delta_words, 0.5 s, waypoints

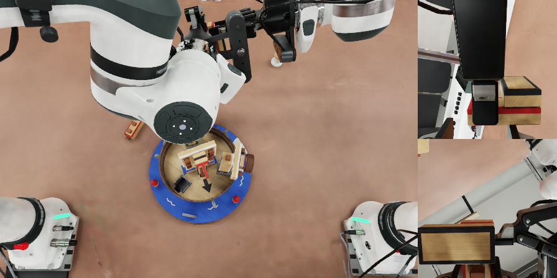R 12 450 421, -97 23 -8, -5 -49 -87, 31. L -14 447 416, 6 50 86, 22 84 -50, 55. Camera 849, 0 95 32, 100 0 0

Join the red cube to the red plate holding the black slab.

R right 4 up 1 away 6 cw 1 close 31 L left 1 down 3 near 1 tipaway 0 open 1
